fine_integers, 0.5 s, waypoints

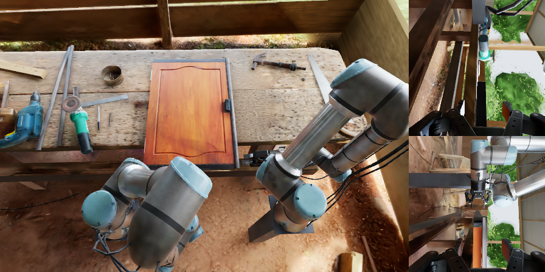R 244 -189 17, -3 100 0, -1 0 100, 66. L 185 215 13, 83 56 1, -1 1 100, 66. Camera -194 25 1074, 47 -3 -88, -4 -100 1
24422,-18870,1668,375,-22116,-22120,6616,18541,21468,1264,8567,16249,16244,6565

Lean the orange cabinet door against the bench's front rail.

24108,-14338,1398,332,-22086,-22135,6618,22137,20919,1017,8411,16387,16538,6560
